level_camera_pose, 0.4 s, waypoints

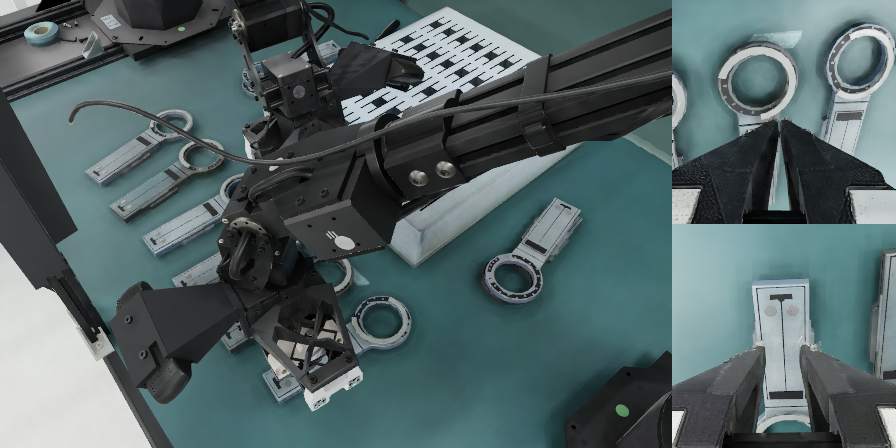R -39 471 236, 3 100 1, -52 1 85, 17. L -17 430 350, 18 96 -21, 61 -27 -74, 0. Camera 510, -1 77 64, 100 1 0
R490618309503600501448501585017 L496608338518596479561473426000

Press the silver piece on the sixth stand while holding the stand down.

R489618309500600501445499583016 L510608323526592470558460429000
